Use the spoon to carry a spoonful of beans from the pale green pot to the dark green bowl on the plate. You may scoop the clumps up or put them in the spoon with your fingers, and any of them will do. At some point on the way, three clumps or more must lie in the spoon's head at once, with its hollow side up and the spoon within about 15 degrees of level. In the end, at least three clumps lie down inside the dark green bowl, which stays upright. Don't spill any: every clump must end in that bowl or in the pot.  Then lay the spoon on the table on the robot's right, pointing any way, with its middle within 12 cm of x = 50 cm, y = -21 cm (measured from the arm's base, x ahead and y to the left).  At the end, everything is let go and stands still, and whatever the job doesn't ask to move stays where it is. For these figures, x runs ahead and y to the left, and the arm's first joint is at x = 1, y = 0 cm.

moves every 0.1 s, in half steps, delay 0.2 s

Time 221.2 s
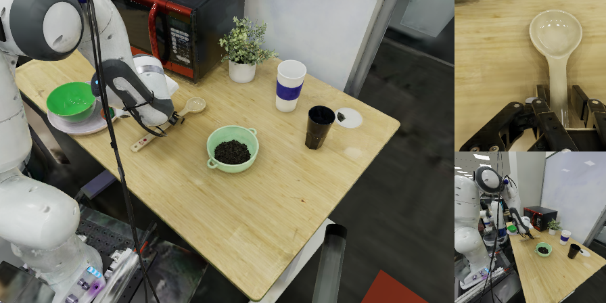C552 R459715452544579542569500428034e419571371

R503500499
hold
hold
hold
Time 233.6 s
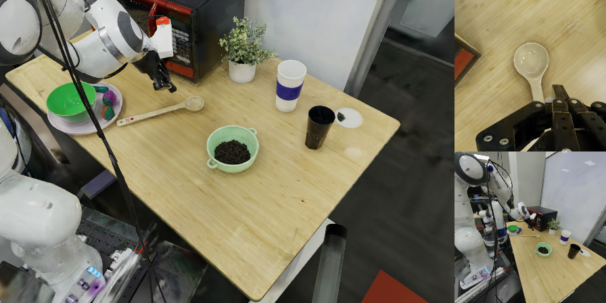C552 R458689457543590510511506401000e410563357

hold
hold
hold
hold
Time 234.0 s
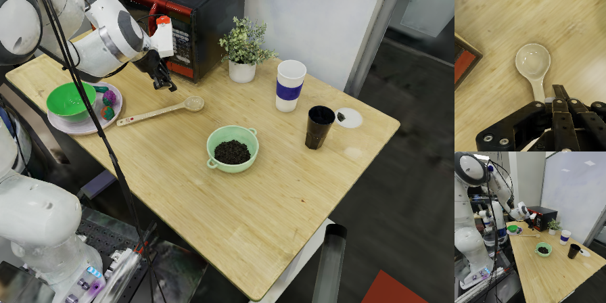C552 R458689457543590511511507401000e410563357

hold
R484514502498492490540
R465528504497484481540
R456540505497480477540
R454546501497482477540
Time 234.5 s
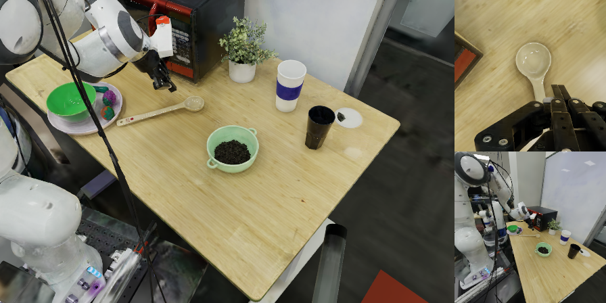C552 R457690458545589511514506401013e410563358

R461542498498484479540
R474532495499486482539
R485520494500490485529
R492514492499492487520
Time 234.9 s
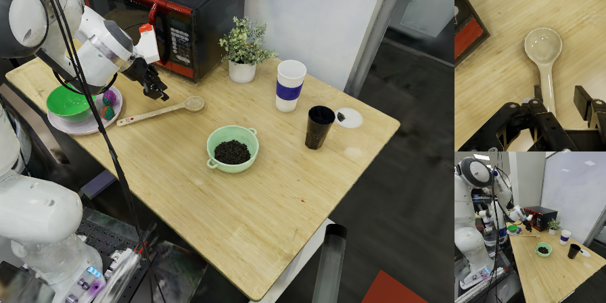C552 R449697460551585515523503403051e409565362

R494510493499494487510
R492508492499494487500
R492508492499494487500
R492508492499494487500
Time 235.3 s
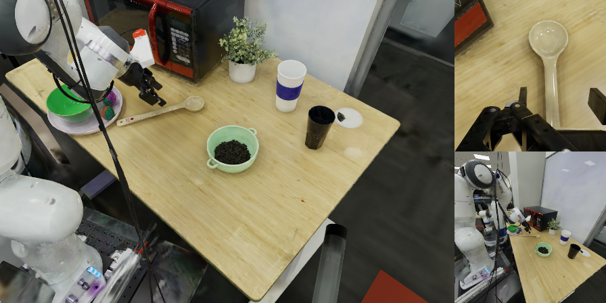C552 R447700460553583517527502404071e409566365

R495508491499496487500
R500504491499498488500
R504500491500498491500
R506494492500498491500
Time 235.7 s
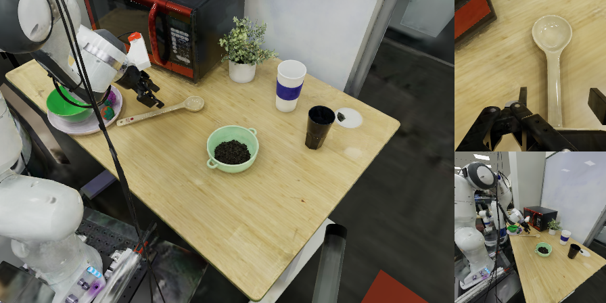C552 R445702460555582518529501404071e409567366

R507492494501498492500
R507492494501500492500
R508492492501500492500
R505492493501500494500
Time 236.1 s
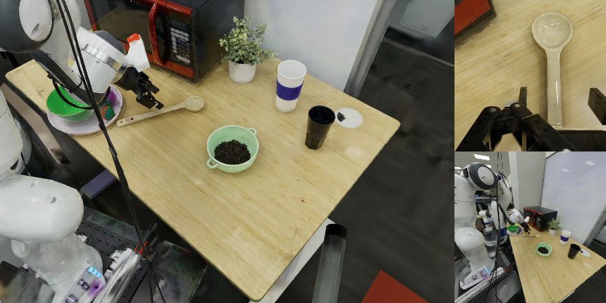C552 R445702460556581518530500404071e409567367

R503494493
R502494495
R502496495
R502496495
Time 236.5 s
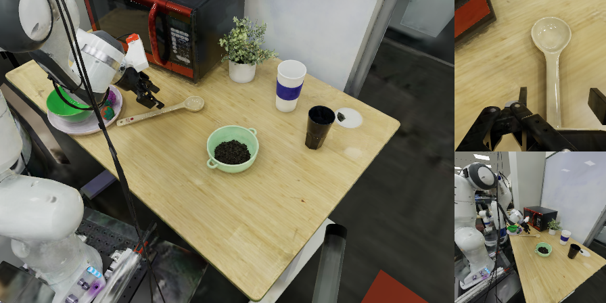C552 R446702460558580518530500405071e408567367

R502496495
R502494496
R499494497
R498496499
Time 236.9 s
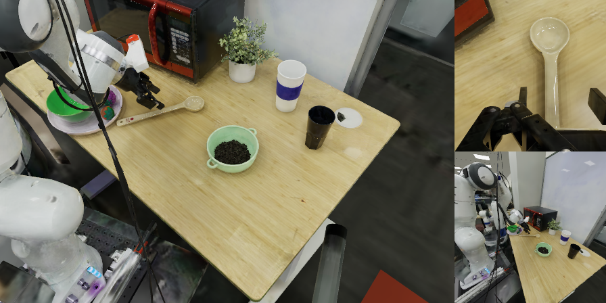C552 R446702459558579518529500404071e408567366

hold
hold
hold
hold
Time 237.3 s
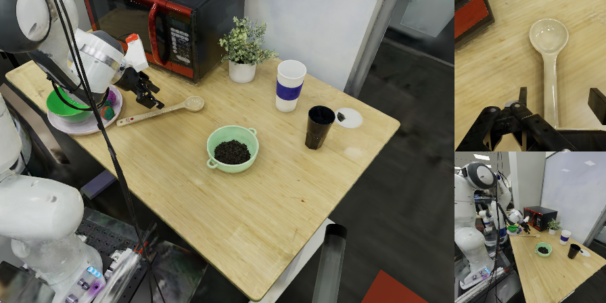C552 R446701459558579518530500404071e408567366

R511524505
R520542509
R524554510
R524562515499500502478
R518560523500498504478
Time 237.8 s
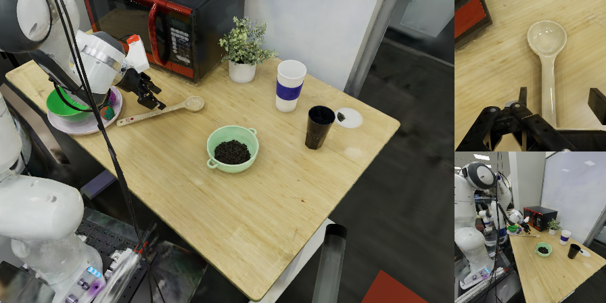C552 R448703458560578518529499404071e409567367

R516556529500498504480
R513548530502498505491
R509540528
R508536527502498505494
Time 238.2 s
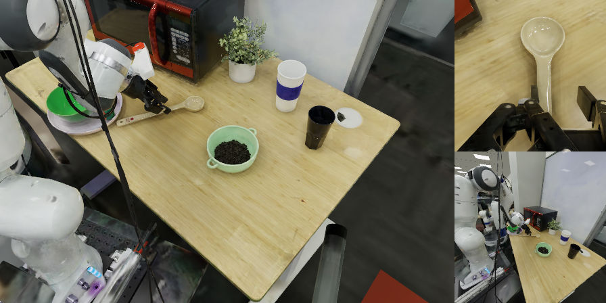C552 R451709458560578517529498404048e410570371

R508534526502498505494
R510536526502498505495
R508536526
R509534524
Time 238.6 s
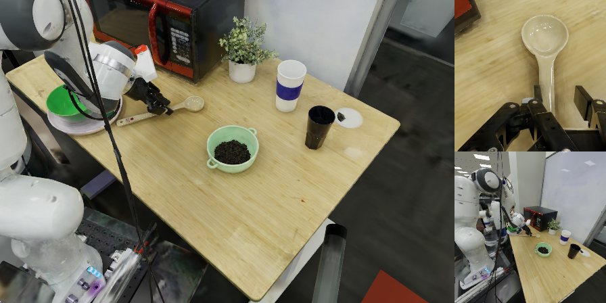C552 R452711458560578517529498404042e410571373

R507532523
R506528522502500505493
R504526521502500505493
R501522522502498505495
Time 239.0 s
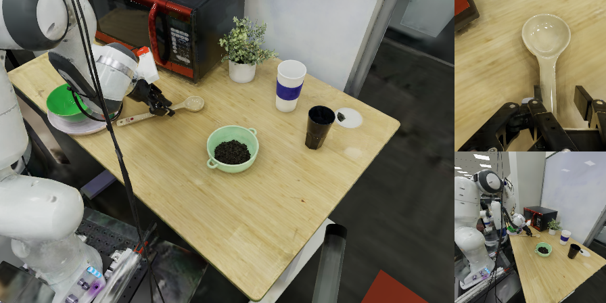C552 R453713459560578517529498404041e411572375

R502522521
R500522520
R500522520
R502520516
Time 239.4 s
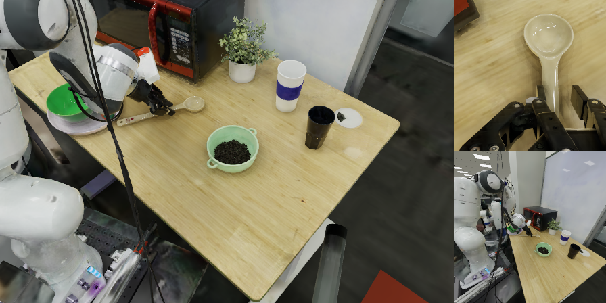C552 R453713460559579517530499405036e411573376

R501514512
R500508509
R498502505
R495498502500500500493
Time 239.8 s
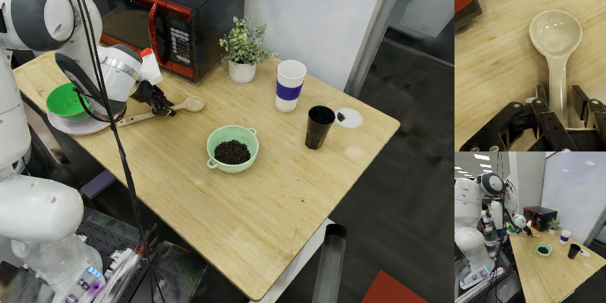C552 R454716461558579518530499405036e412574377

R496496498500500500493
R497496497500500500495
R500496496
R500496496
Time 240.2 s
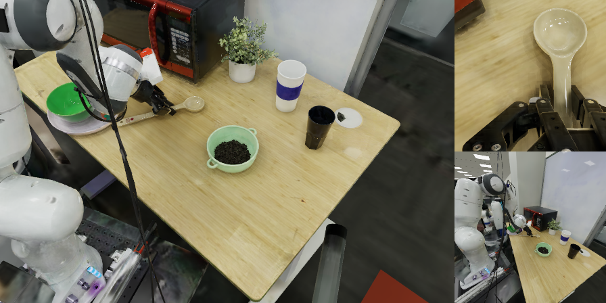C552 R453716462558580518530500405029e412575378

R500496496
R500496496
R500494496
R500494496
R500494496
R500496496501500498471
R500496496501500498471
R500496496501500498474
R500496496500502500481
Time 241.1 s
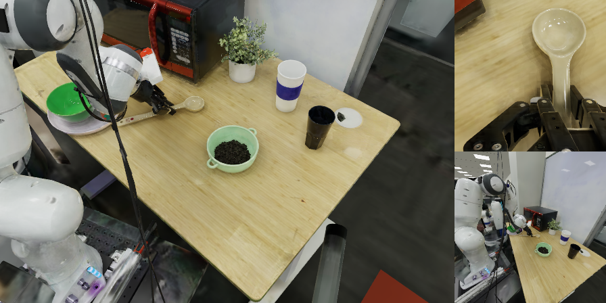C552 R453716462558579518530500405019e412575378

R500496496500502500481
R501498498500500500481
R501498498
hold
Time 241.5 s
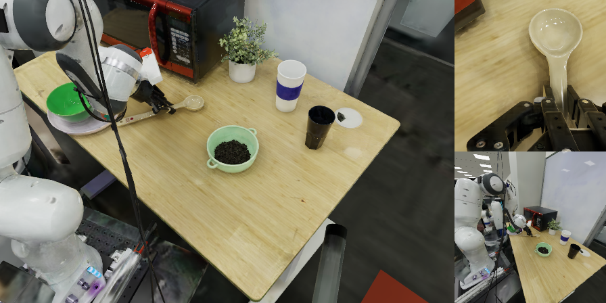C552 R453715462558579518530500405019e412574377

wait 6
R513484495499502502490
R525468489
R537434475496510509490
R546406461493516516490
R541392451493528525490
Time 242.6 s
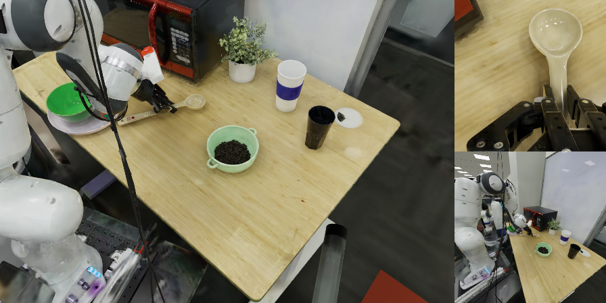C552 R456712461558580517528500404019e413572374

R534386443494534528490
R524402441494540528490
R514418443495544526490
R510438448497546527490
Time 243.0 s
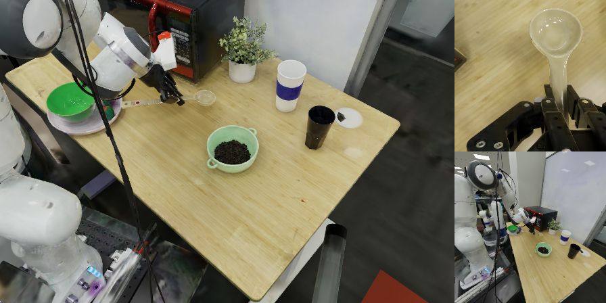C552 R465695453548588504507501400019e413566362

R511452455499546526490
R517462462499548526490
R524468469502548525490
R531472474503550523490
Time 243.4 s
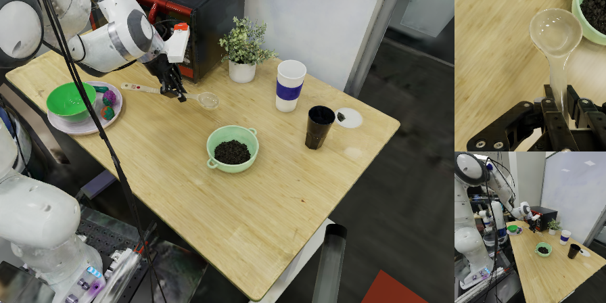C552 R467687446538592495485501401019e412563355

R536476477506550522490
R543482477506550520490
R545486478506552520490
R544490480507550518490
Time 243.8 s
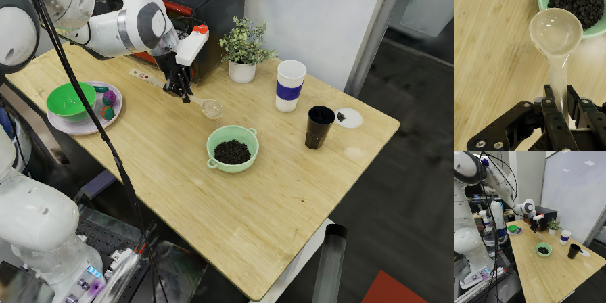C552 R473683439525596488457500410019e413562352

R539494486509544515490
R534498493508538512490
R522500499504528511490
R518502504503524508490
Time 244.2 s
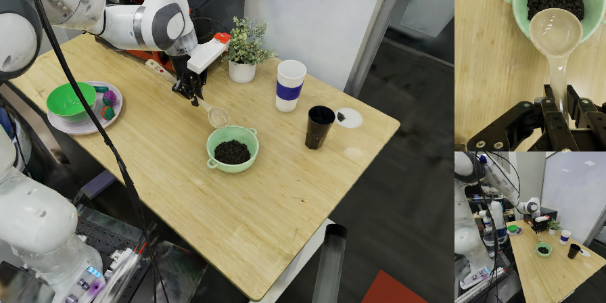C552 R479682435517598488440501420019e414562352

R516502507503520508490
R516504507503518508490
R519504506503518508490
R520504504501518507490
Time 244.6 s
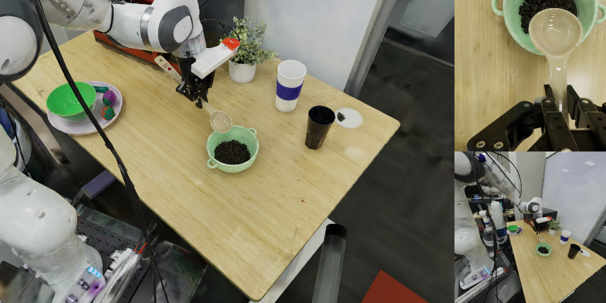C552 R481682433513599489433501426019e415562351

R519506506501518507490
R515506511502512505490
R511506514500508504490
R508506517500506504490
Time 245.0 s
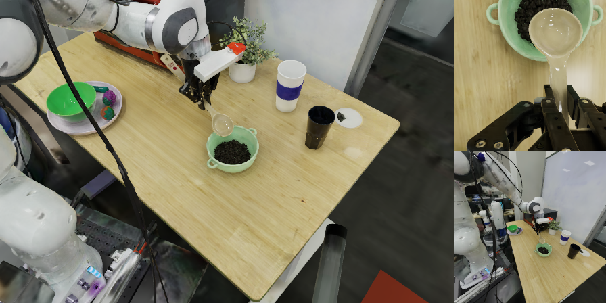C552 R483682431511599489428501431019e416562351

R505506518500504504490
R505506518
R507506518
R506506516
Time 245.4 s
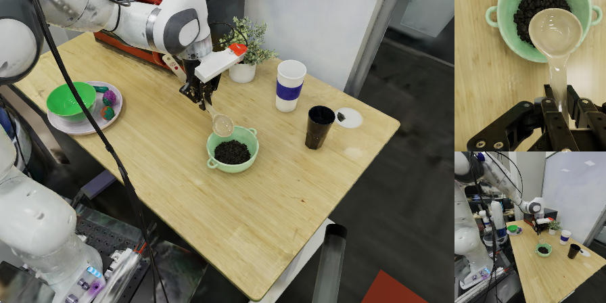C552 R484682431510599490427500432019e416562351

R506506511
R503504508
hold
hold
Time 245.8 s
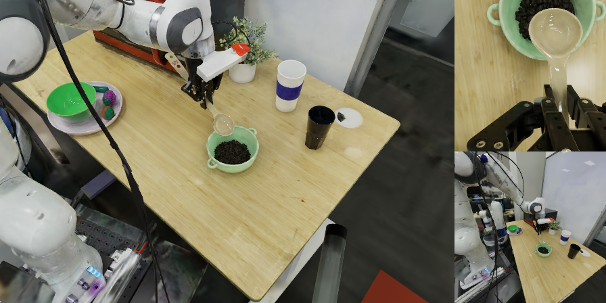C552 R485682433509599489426499433019e417563353

R496498498
R497498497
R497498497
R497498497
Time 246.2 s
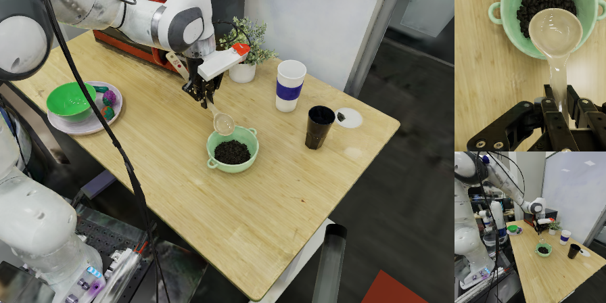C552 R485683434509599489426499432019e417563354

R497498497
R497498497
R497498497
R497498497
R497498497
R497498497
R497498497
R497498497
R497498497
R497500497
hold
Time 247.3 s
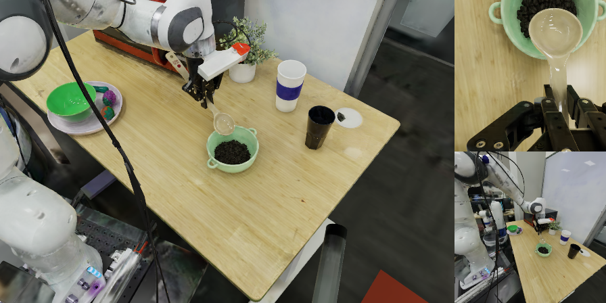C552 R485682434509599489426499432019e417563354

hold
hold
hold
hold
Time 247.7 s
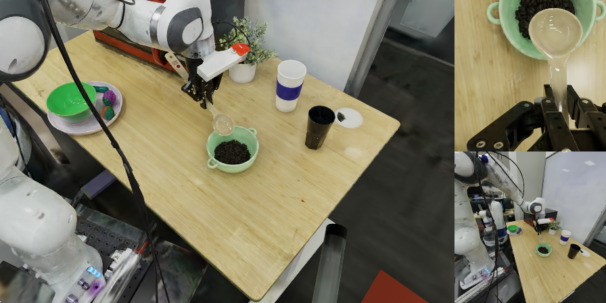C552 R484682433508599489426499432019e417563353

R501496503508500506490
R503494503516500514490
R505490502525500522490
R512488499532502527490
R517490496535502529490
R520492494538502528490
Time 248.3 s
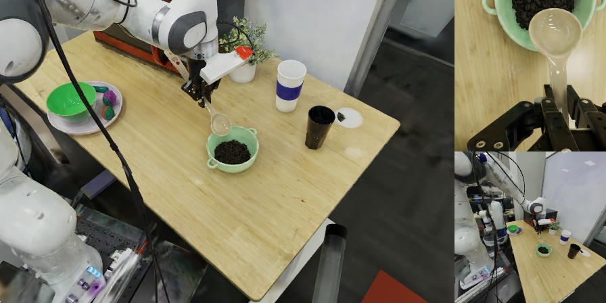C552 R483681434497600498426497432019e417562351

R521498492538500528490
R520502489538500528490
R519508487535500529490
R518510484535500531490
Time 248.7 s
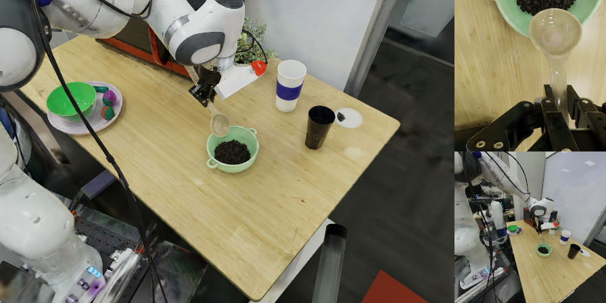C552 R485680433479595521426499433019e420562349

R522518486534500532490
R526526485534498532490
R531534483534498532490
R537538486534498532490
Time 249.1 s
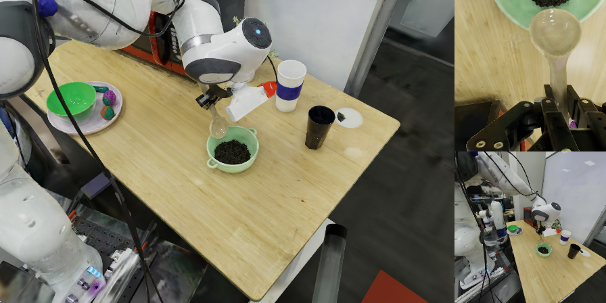C552 R486680430466586537426500433019e423563348

R538542488532498532490
R540546489530498531490
R536544494519498521490
R532542497510498513490
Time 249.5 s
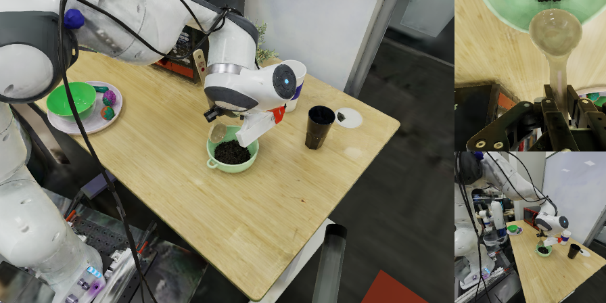C552 R489683426454572552425500433019e430566351

R529534500498496504490
R525526498491496496490
R527522492488496493490
R529524484485498489490
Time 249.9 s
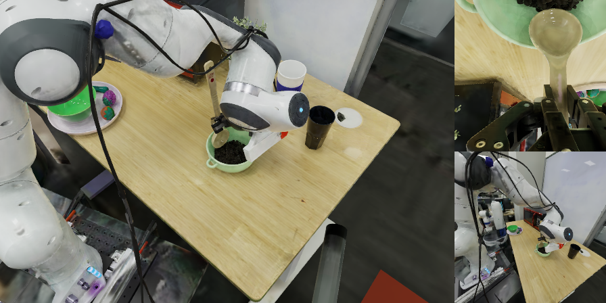C552 R491687425451568555425500433019e436569353

R531528479483498490490
R529526478483498490490
R529524478484500493490
R529522478485500494490
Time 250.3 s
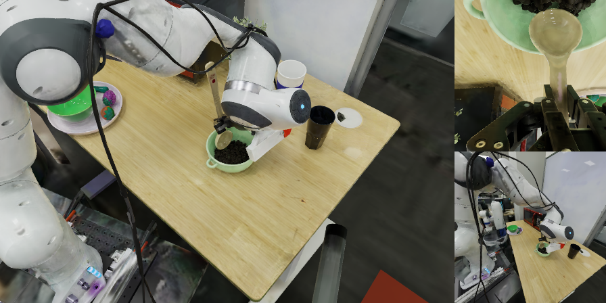C552 R493688423453571552426501432019e436569353

R529520478485500494490
R529520478485500494490
R525520483487500494490
R521518487486500496490
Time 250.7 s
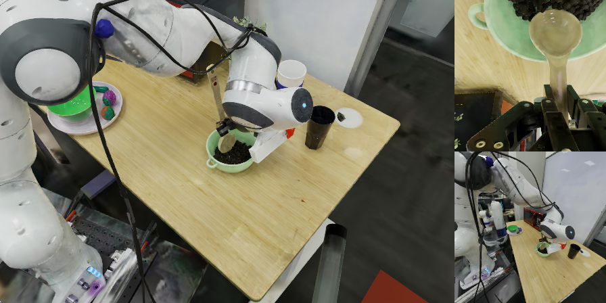C552 R495689421454573551426501432019e436569353

R517518490488500497490
R517518492488502497490
R517518492488502497490
R517518492488502497490
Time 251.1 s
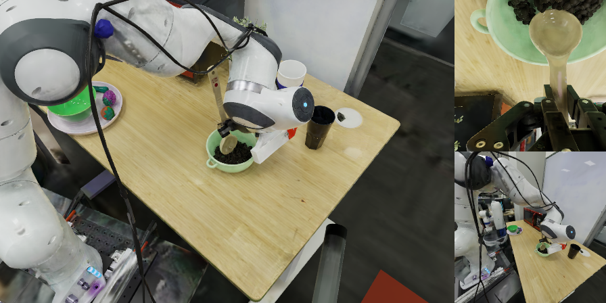C552 R496689421455574550427501432019e436569353

R513514495490500498490
R510512498
R509510500
R506508501
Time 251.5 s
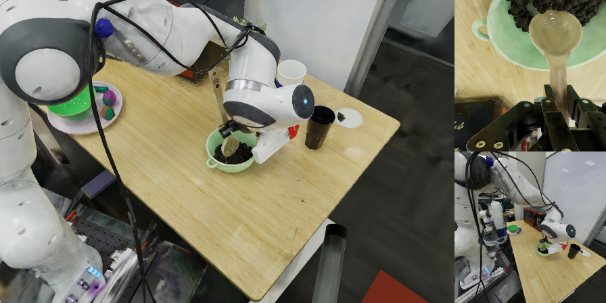C552 R497690420456576547426499433019e436570354

R502506501
hold
hold
hold
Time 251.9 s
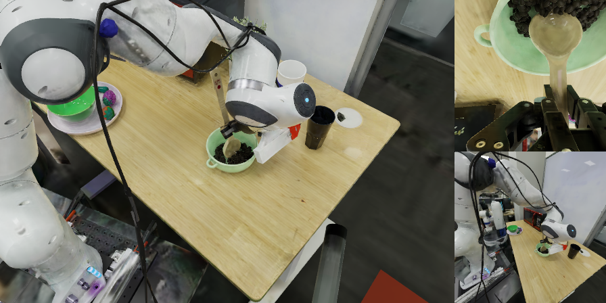C552 R498691420456577546426498433019e437570354

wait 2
R507500490499500497490
R516500479495500496490
R523504473490500489490
R527508468485500485490
R517512477478502480490
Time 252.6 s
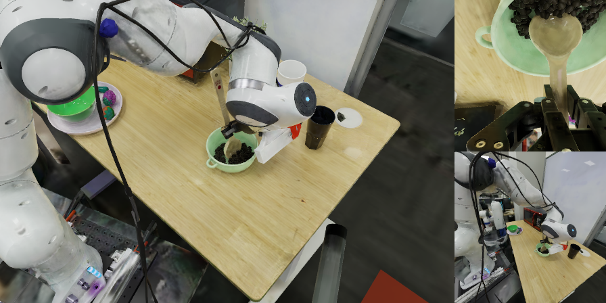C552 R500692418457578545427498432019e437570354

R504514486472502475490
R488518497465500469490
R475522502463500464490
R471524502462500463490
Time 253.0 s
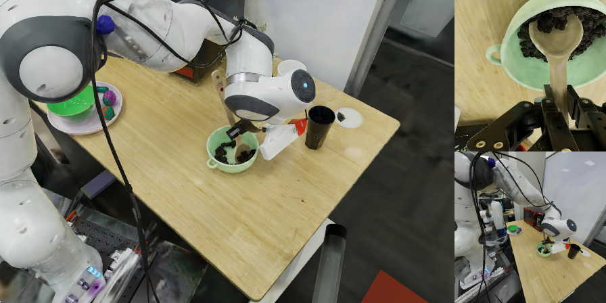C552 R503694418469590531427498432019e433569355

R470524500464502462490
R469524495463502464490
R470524493463502464490
R475522493463502464490
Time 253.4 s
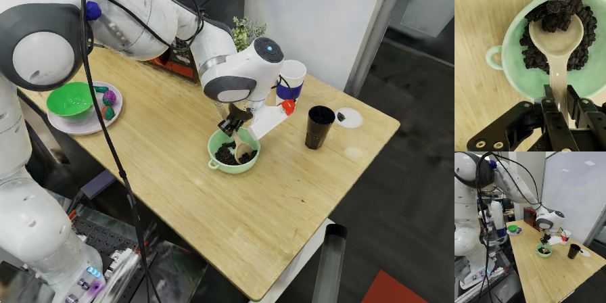C552 R501698421485598514427498432019e429568358

R477518492465504465490
R481518494465504465490
R485518494466504463490
R489524495466502463490
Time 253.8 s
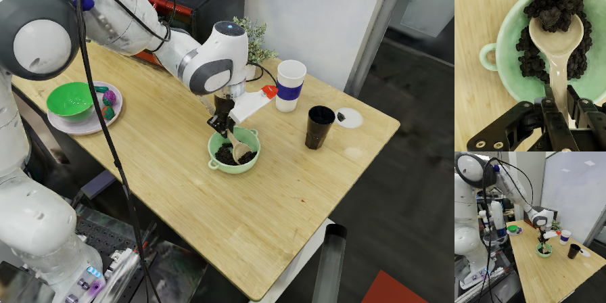C552 R498701422504600493427498432019e424568361

R491528496465502465490
R488514501477504477490
R488494503487504490490
R488474508495504498490
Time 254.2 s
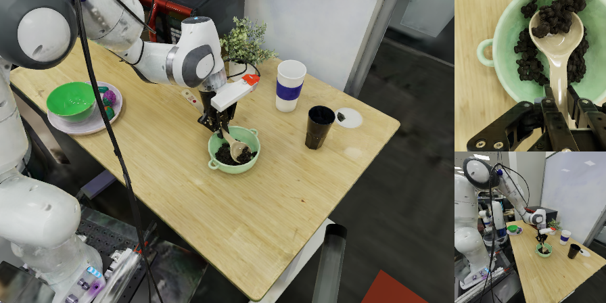C552 R495705423521595478427500431019e421569366

R486460511497504501490
R482460512494504499490
R474464510493504497490
R470470509491504496490
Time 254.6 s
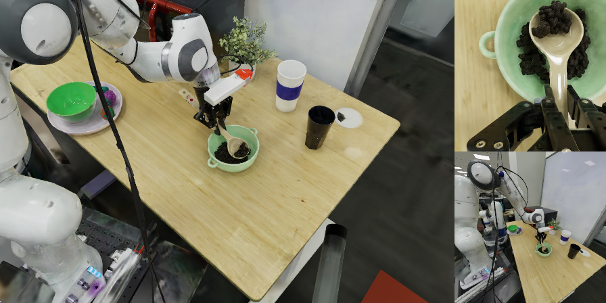C552 R494703427523594477427501432019e420570368

R476476500491504496490
R481478494483504490490
R486478492475504482490
R491482492473504482490
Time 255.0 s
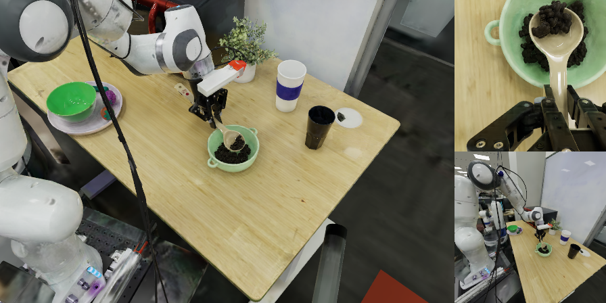C552 R490700430526593473427501432019e418570369

R498482490467504475490
R507480484464504469490
R512486483471504476490
R510490487480504485490
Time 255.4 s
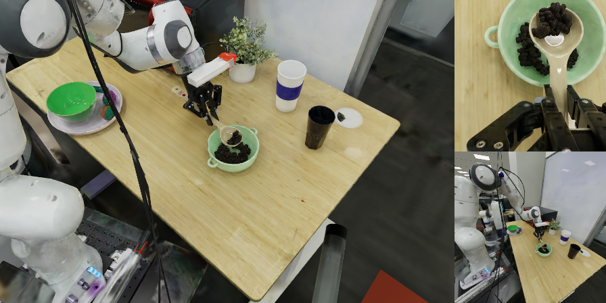C552 R489697430536585461427500432019e415571371

R513492486488506493490
R514490484492506494490
R512490483493504497490
R507490484495504498490
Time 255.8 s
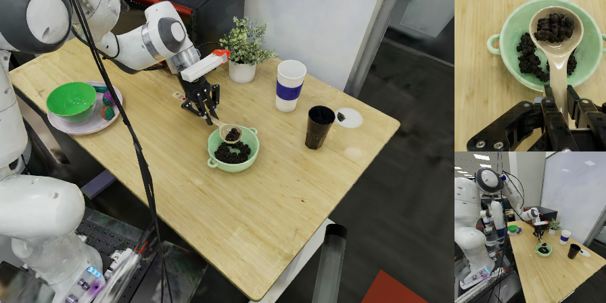C552 R489697430541580456427500432019e414573375

R503492488
R499496493
R497498497
hold
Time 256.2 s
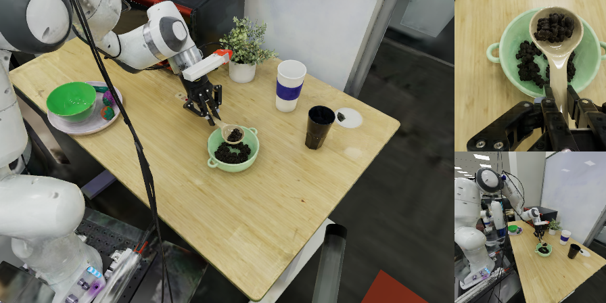C552 R490696428541579454426500433019e414573375

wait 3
R483498504500498500490
R464496508500494500490
R437492514502490501490
R415488515502486501490
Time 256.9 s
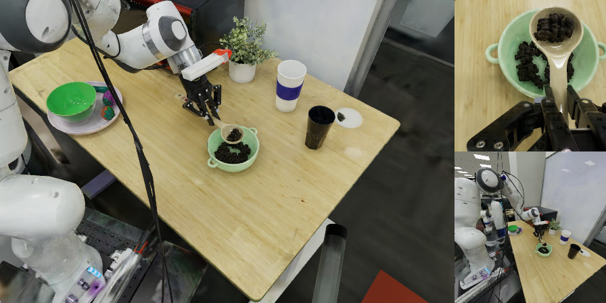C552 R489696429542578454426500432019e413573375

R415486509501486503490
R408482505503486503490
R405480502503484503490
R401480502505484504490
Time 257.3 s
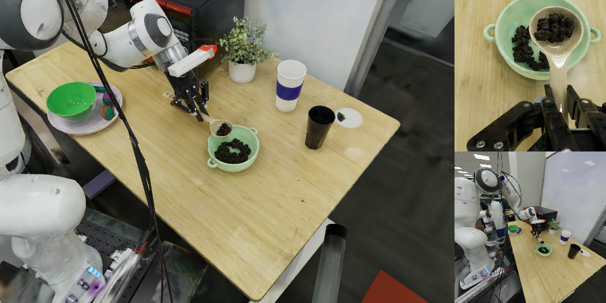C552 R479695433545578456431500428019e410572374

R423482497503488503490
R420484498503488503490
R418484499503486503490
R405484502503484503490
